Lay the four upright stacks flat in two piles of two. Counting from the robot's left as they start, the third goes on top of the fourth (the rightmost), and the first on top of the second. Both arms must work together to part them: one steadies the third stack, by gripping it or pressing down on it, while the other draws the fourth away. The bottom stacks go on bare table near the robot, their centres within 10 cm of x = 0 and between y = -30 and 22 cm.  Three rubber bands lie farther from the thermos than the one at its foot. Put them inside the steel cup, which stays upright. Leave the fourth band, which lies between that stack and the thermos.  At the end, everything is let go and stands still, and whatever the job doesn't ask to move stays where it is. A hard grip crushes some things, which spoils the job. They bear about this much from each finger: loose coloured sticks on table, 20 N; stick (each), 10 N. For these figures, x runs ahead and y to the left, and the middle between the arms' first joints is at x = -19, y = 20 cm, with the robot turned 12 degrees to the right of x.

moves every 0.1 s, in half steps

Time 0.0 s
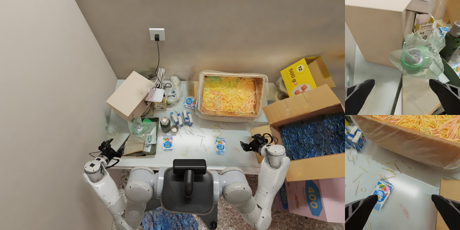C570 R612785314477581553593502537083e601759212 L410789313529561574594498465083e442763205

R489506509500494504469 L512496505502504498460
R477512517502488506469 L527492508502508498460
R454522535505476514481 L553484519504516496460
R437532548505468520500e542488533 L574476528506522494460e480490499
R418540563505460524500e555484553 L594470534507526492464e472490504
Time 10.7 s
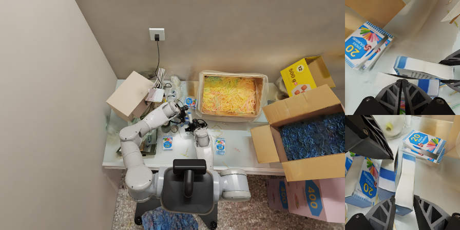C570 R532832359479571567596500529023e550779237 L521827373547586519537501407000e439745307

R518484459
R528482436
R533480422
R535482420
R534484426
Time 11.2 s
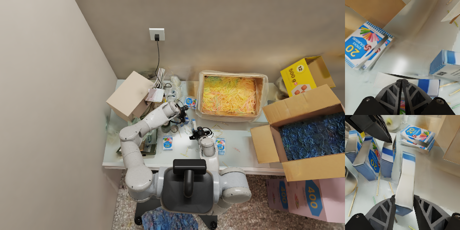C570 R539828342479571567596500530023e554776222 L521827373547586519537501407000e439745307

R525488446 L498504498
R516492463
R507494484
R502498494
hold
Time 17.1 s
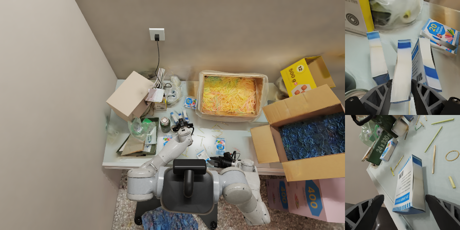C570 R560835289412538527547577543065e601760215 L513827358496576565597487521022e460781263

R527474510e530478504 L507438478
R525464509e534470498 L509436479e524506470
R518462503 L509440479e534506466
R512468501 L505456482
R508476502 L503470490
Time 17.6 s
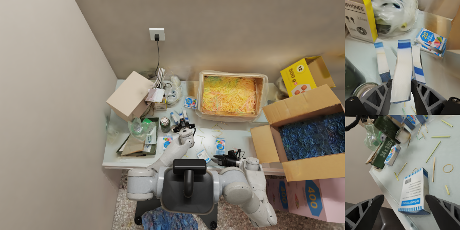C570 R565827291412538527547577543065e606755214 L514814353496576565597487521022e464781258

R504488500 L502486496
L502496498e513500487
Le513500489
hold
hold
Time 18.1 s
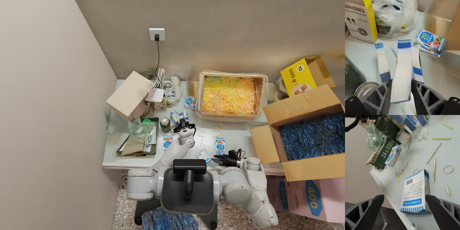C570 R566826291412538527547577543065e607754213 L514813353496576565597487521022e465782256

hold
hold
hold
R493500512502502496476 L497496486502504494490
R486498525504504492476 L494494474501508490490
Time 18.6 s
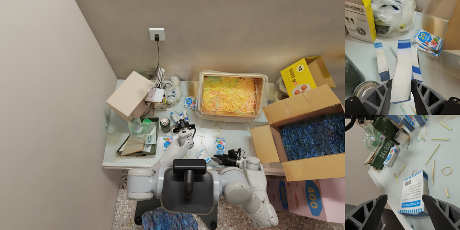C570 R565826293413540528549576543049e606755213 L514812351500576566597484519022e461781253

R467492548507506486486 L487488451503516482490
R458490567509508479500 L484480433506524472490e411490413
R443482588513510475500 L477484411508526463490e383470389
R436482600516512469500 L474486399508526459490
R428476605518512469500 L472504396503516458490
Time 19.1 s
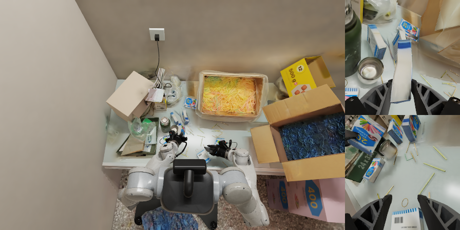C570 R553825313429557540570557543042e598762214 L509810330536566566589454497022e436773231

R428474607516510471500 L474518397499506458490
R428476607516510471500 L474542397491496458490
R431476608516512469500 L472556400489490457490e463418416
R426474607516512471500 L470566398487488459490e483428425
R426474607516510471500 L468570396486486461490
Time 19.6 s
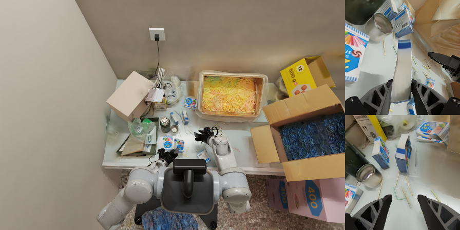C570 R537821340454569556588527539042e583775227 L504820305557549565562422505022e421753210

R432486596514508475500 L472562410488488465490
R437496588513508479500 L475558419488490471490
R456512565507506486500 L481540445493492478490
R463518548505502492500 L486530463495494486490
R484520529502502494500 L493514484498498494490
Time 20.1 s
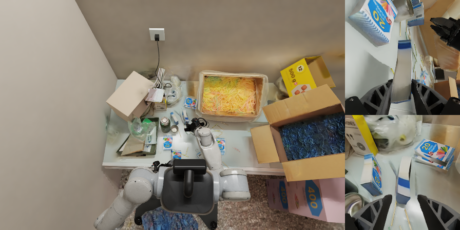C570 R526823357468570563593511535042e570781242 L500830290563540567543411514022e421748205

R489518515 L498508492
R498510508
R498502504
R498498502
hold
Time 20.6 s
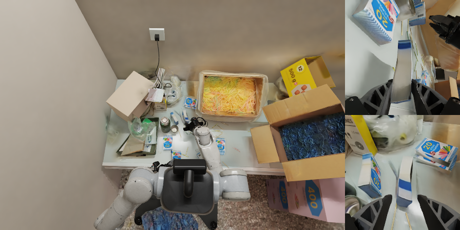C570 R525825358468571563593510535042e568781244 L499830289563541566543411514022e421748205

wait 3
R498506504 L500502500
R495514508 L500506500
R491524515 L502512502
R489532521 L502516504
R489534523 L502518504
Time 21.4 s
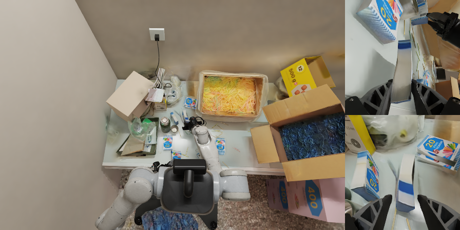C570 R523830362468571563593510535042e567781247 L499833289563541566543411514022e422749206

R489532521 L502520504
R491522517 L502516504
R495514512 L502510502
R496506508500500500469 L502504502500500500540
R498502502500500500469 L502500500500500500540
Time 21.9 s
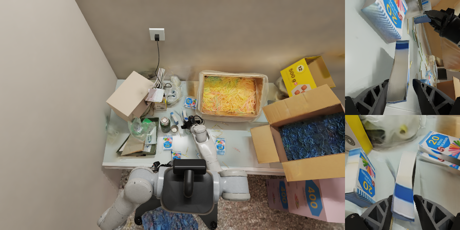C570 R522835365469571563593510535029e565781250 L500836290563541566543411514043e423751206

R498498500502500500482 L500500500500500500528
R500500500500500500484 L500500500500500500508
R502496496500500500484 L496500500
R502492494500500500484 L492500498
R507484482 L484500495
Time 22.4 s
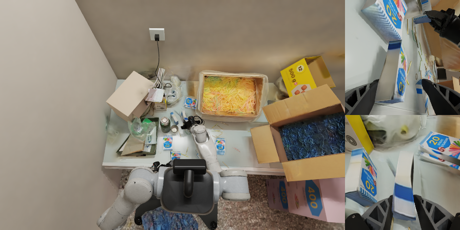C570 R521834364469571563593510535028e565781249 L499836290563541566543411514060e423751206

R514476469 L477500491
R520472459 L471488490
R521472455 L469476490
R516478461 L476464493
R512484471 L482460495
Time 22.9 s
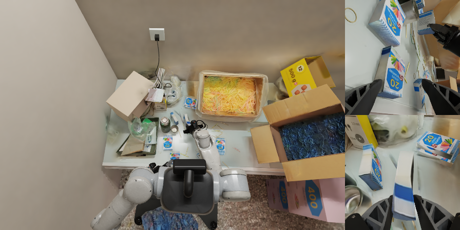C570 R525828354469571563593510535028e569781239 L493830287563541566543411514060e418744205

R507490486 L488466497e491470487
R504496496 L490474499e497478488
L494486500
L498496500
hold
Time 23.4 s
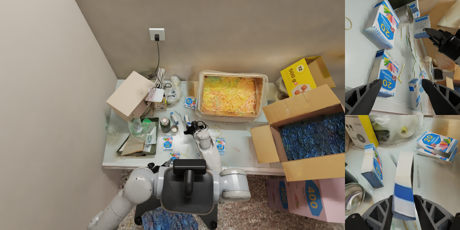C570 R526827353469571563593510535028e570780237 L492826287563541566543411514060e417740204

hold
R507498488498498506490 L499500514498500502480
R513498475495496512490 L498500530494502504480
R527498454491496523490 L498492562490504507489
R534494438488494531490 L499488584488504507500
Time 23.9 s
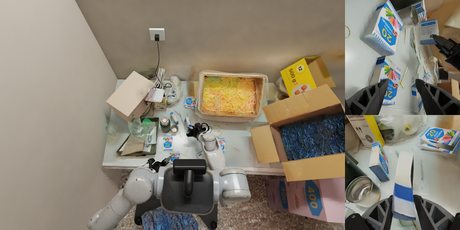C570 R529826345457569559589524537028e575778232 L491826295562548562546414520041e416744207

R549496417484492537490 L503480608487504513500
R554492406481492545490 L503482618485504517500
R562496400479492545490 L513476619489500525500e535584554
R562498402481492543490 L519480609492494535500e558594559
R562504400482492537490 L532476596497490542500
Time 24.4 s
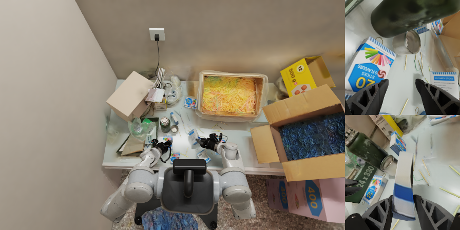C570 R541823321426552543567564538028e590769219 L493824322546570555566432532041e424763222

R560506400486494533490 L534478590499488550500
R558512398490494527490 L543478584501486552500
R556516396491496523490 L541482584501484554500
R548516409493498518490 L541486580499484556500
R543516421493498512490 L539486580499484556500e651526605
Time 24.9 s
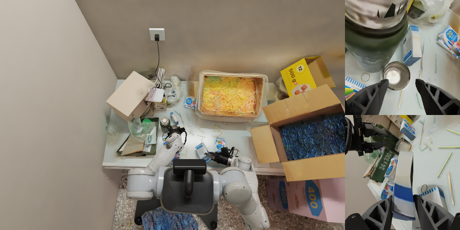C570 R554825297414536536549579536028e599758210 L501819344496581558586472544041e452780249

R531510444496498508490 L532498572499486550500e639506582
R520508463498498506490 L526514563497488544500
R509504483 L511524549496492532500
R504502494 L506526538497494520500e556486533
L495526520499496512500e535492508
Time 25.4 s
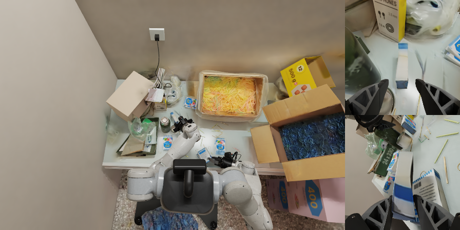C570 R557826291413534535546581536028e600756208 L506822357468577556586499551041e475779265

L498526508
L492514504
L494504502
L496500502
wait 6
R500504500 L498506504
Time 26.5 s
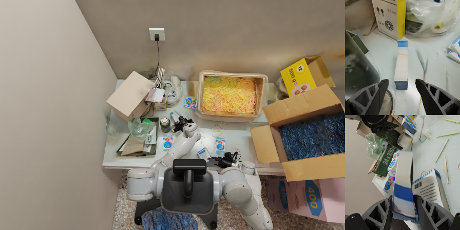C570 R557826290412534535545582536028e600756208 L506825358467577555586500552041e476779265

R500506500 L494512506
R498514500498500502490 L491520511
R498518500 L489526515
R498522500498500502490 L489528517e516498495
R496522500498500504490 L489528517e518498493
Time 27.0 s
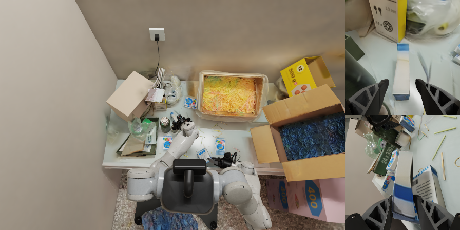C570 R557829290412532535544583535028e600757210 L503830362467576556586500552041e477778266

R496516500 L496524504
R498512500 L494516504
R498506500500500500517 L500506504500500498469
R498502500498500500517 L500502500500500500469
R504500500500500500512 L500500500500500500482
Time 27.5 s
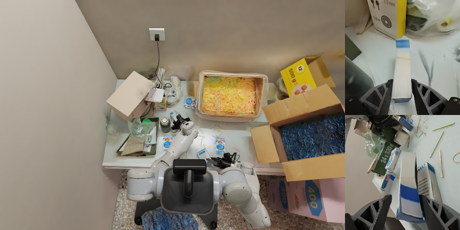C570 R557831290412532534543584534043e600759212 L502833363467576555586499552023e477778266

R508502498 L500500498500500500488
R508502498e508496502 L502500498500500500488e498500500
R514502497 L502496500500500500488
R522504493 L504494500
R531502490 L506482504
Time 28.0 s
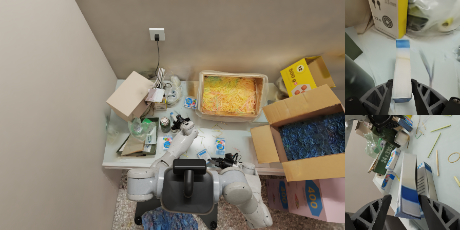C570 R560831289411531534543583535043e602758212 L502832363466577555585500552023e477778267

R522502495e512492503 L506482504e502498504
R524504493 L512476505
R527492488 L514470505
R522492493e514486497 L512476505e503498510
R522486495 L512476505
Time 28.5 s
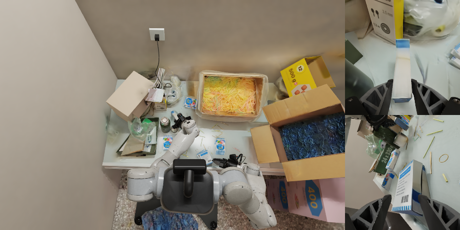C570 R566829288411531535543583535043e605754212 L504827364467577555585500552023e478778268

R522474493 L508476505
R522464493 L512474507
R514468493 L508486504
R508474496e520472493 L506494502
R504486498e516480499 L504496502
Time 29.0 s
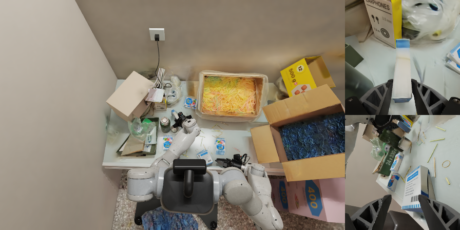C570 R570821287412531535543584535043e609749210 L504824365467576555585500552023e479777269

R502500496 L504496502
R500504498 L504496500
L504498500
R500504498
R500504498
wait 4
R498502508504498496493 L506498494502506494490
R495504516507494492493 L509496489503510490490
R490506535519486485495 L511496475505516482490
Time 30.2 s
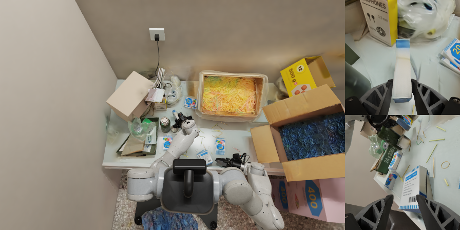C570 R569823288412535533546580539037e610749211 L507823363475577558588493547023e475779265

R489508549527480476500 L518492467508522471490e465520426
R484508563532474470500 L523488456512528465490e448518411
R480508569536470466500 L525486450514532459490
R482508565536466466500 L517486445514532459490
R485508557532464466500 L512486441512528461490
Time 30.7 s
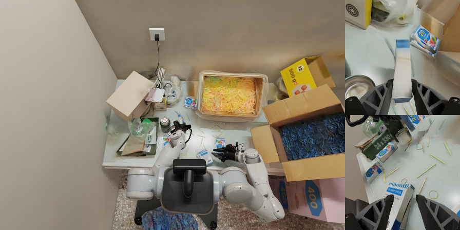C570 R566826301417550524551552568036e614751220 L514821353515573567590462521023e460782247

R491506545526462462500 L502492428510520461490
R494504534522462461500 L487500419508514463490
R497504524518460461500 L474510403506508466490e427452392
R499504518514458459500 L465512394504504468490e435438390
R501504518514458459500 L463518388502502470490
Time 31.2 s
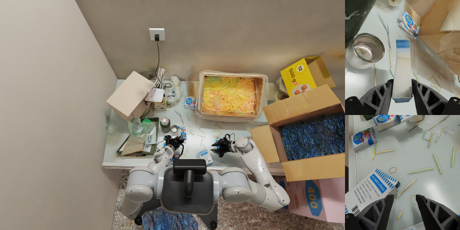C570 R566830309437578506533519593036e621749235 L511821327549555568571430506023e438770220

R501502518514458459500 L461518388502502470490
R501504516514460459500 L461518388500502468490
R499504516514460461500 L459522386500502468490
R495516512510468469500 L461524394500502472490e479438451
R493526510509474475500 L464528398501502476490e492452462
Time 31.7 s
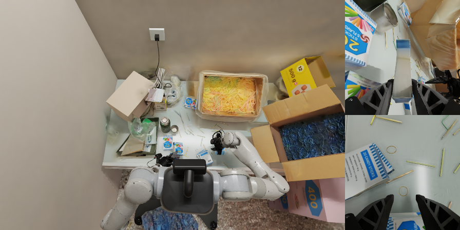C570 R567833312467594500503501600036e623749246 L502824300564536568547412502023e427753205

R490536505503484486500 L469528424501500480490
R490538503502492494500 L476534441499500486490
R496532500 L486528471500500494490
R496522500 L493528484
R500512502 L498516496
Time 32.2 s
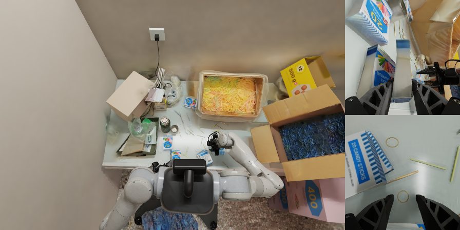C570 R566841313472596499498500600036e620753249 L499831289567530568539408502023e426751203

R500504502 L498512498
L500506500500500500515
L500502500500500500515
L496502498500500500510
L492502496
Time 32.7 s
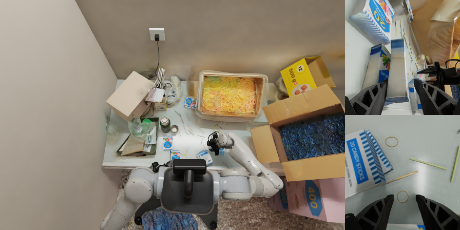C570 R566841313472596499498500600036e619753249 L498832289567530568538408502036e427751203

L482500493
L471500492
L467492490
L467480488
L473468492498504506500
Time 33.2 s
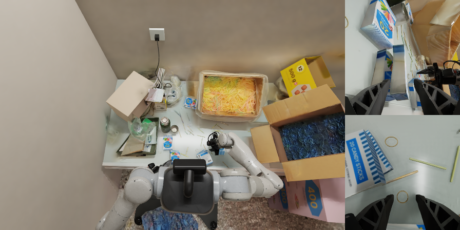C570 R566841313472596499498500600036e619753249 L493830287567530568538408502036e424747203

L482464495499508510500
L494468502495516520500e470460500
L502476504492524531500e468464508
L509484511492530539500
L515498513493536545500
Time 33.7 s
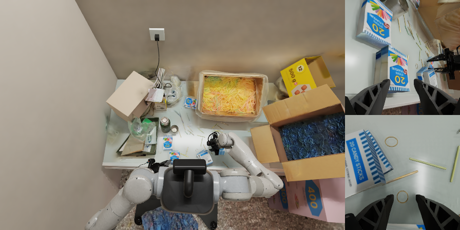C570 R566841313472596499498500600036e619753249 L491825287568550553559419501036e415739204

L517500519493538547500
L517500517491538547500
L519500517493538547500
L519502519493538547500
L517502521493536545500e542592560
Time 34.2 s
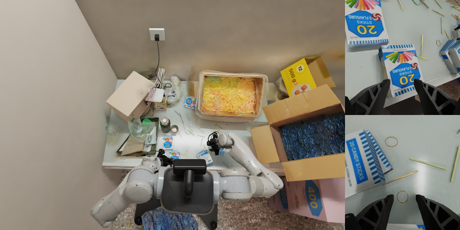C570 R566841313472596499498500600036e619753249 L494828290548585522587456478036e413752221

L515502521493536543500
L505502522496542538500
L495504522498546532500e452510671
L466510526504552532500e429462681
L458508529505556524500
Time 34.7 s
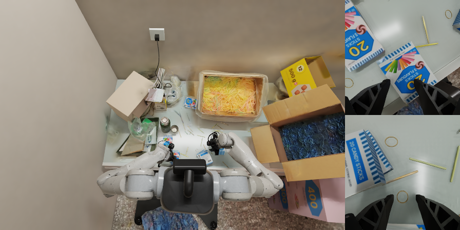C570 R566841313472596499498500600036e619753249 L494829294526596505582480447036e412761250

L450508527505558520500
L444508528507558518500
L442506528507558518500
L444506530505558520500e501396608
L444506532507558518500
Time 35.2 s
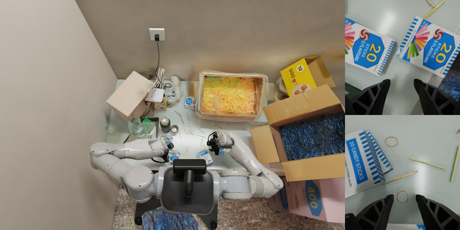C570 R566841313472596499498500600036e619753249 L482831299512599498544493410036e405736284

L448506531507558516500
L455518521503546516500e521448553
L465528518503538512500e529458552
L475534514502524508500
L482538507502512506500
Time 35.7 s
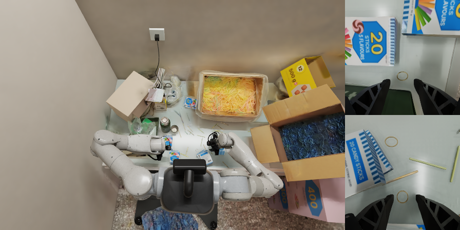C570 R566841313472596499498500600036e619753249 L473836305501600500505500400036e410724296

L492534502500506502500
L496526498e517498519
L498514500e513494515
L496504502
hold
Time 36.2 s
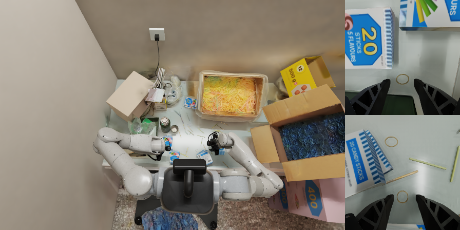C570 R566841313472596499498500600036e619753249 L472841305500600500502500400036e414725300

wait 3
R498504500
R498506498
R498506498
R498504498
R498506498
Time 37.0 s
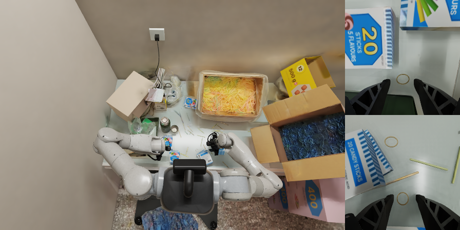C570 R565842313472596499498500600036e619754249 L472841305500600500502500400036e413725300

R500506498
R502506498
R500506498
R500506498
R500504498
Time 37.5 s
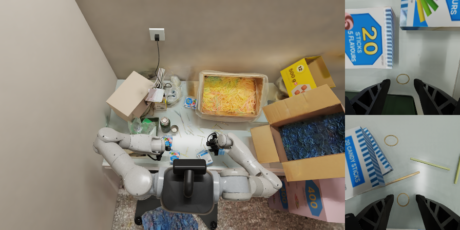C570 R565844313472596499498500600036e619754249 L472841305500600500503500400036e413725300

R500504500
R500506500
R500504500
R500504500
R500506500
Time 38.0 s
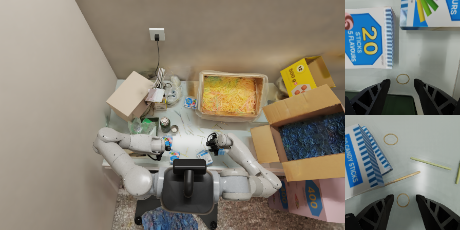C570 R565844313472596499498500600036e618755249 L472841305500600500503500400036e413725300

R500500500
hold
hold
hold
R500502500500500500475
R500504500500500500475
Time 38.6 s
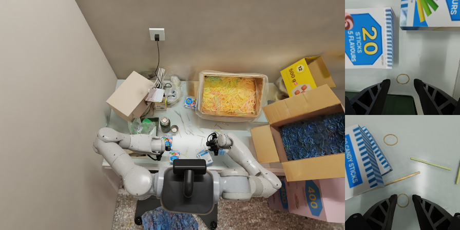C570 R565845313472596499498500600022e618755249 L472841305500600500503500400036e413725300

R500504500500500500485
R500502500500500500493
R502496500500500500493
R502490500500500500493
R502460500
R500434500
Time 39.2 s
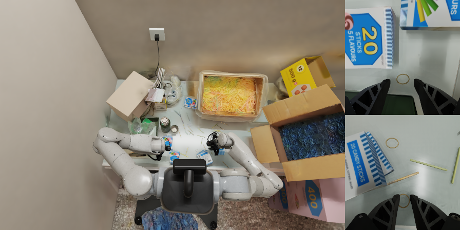C570 R565841313472596499498500600019e619754249 L472841305500600500503500400036e413725300

R500454502
R500486500
hold
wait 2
L500502500
L500506498
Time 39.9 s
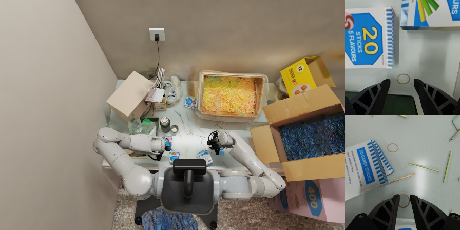C570 R565836313472596499498500600019e621751249 L472841305500600500503500400036e413725300

L500508496
L500506498e513490515
L502506500e517486519
L500506504
L500504500
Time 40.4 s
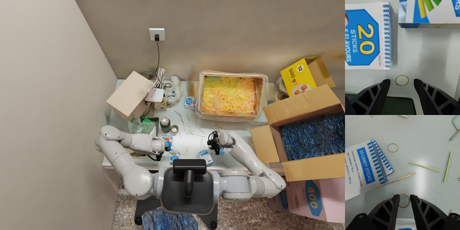C570 R565836313472596499498500600019e621751249 L471843305500600500503500400036e416724302

L502504500
L502506500e517490517
L502506500e519488519
L500504504
L500506500
